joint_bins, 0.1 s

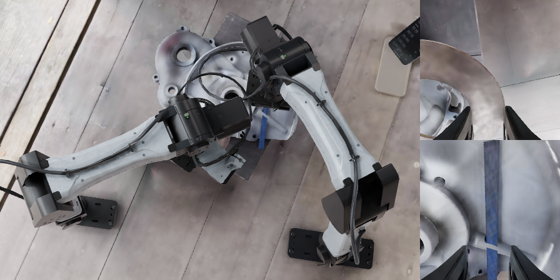R joints 35 111 105 -84 0 35, 298 -101 166, 0 -1 -100, 0 -100 1, 34. L joints -58 101 97 -87 -1 59, 170 42 185, 0 2 -100, -89 45 1, 26. Camera 57 -12 1066, 15 2 -99, 15 -99 0

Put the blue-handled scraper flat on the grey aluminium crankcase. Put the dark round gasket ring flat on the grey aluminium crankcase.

127 123 126 128 128 126 96 133 130 130 128 128 135 57
